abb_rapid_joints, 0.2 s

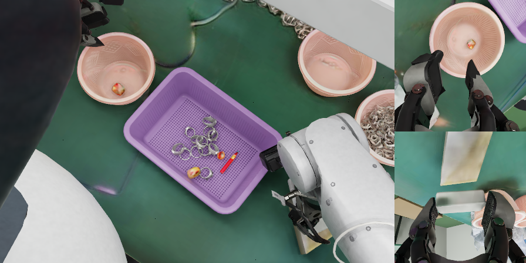R joints 0 -44 -16 -103 -19 -3 87, 357 -263 111, -5 -29 -96, 91 -41 7, 63. L joints 9 -10 3 -123 14 0 -47, 359 250 181, 30 -29 -91, -70 -71 -1, 27. Camera 128 -173 949, 25 20 -95, 63 -78 0
T_ROB_R: MoveAbsJ [0.0,-43.8,-16.2,-102.7,-19.1,-2.7,87.2], vmax, fine, tool0;
T_ROB_R: g_MoveTo 63.3;
T_ROB_L: MoveAbsJ [9.2,-10.3,3.5,-123.1,14.3,-0.2,-47.5], vmax, fine, tool0;
T_ROB_L: g_MoveTo 26.6;

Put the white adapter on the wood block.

T_ROB_R: MoveAbsJ [-0.1,-45.3,-21.2,-99.7,-20.5,-3.9,83.4], vmax, fine, tool0;
T_ROB_R: g_MoveTo 45.8;
T_ROB_L: g_MoveTo 26.3;
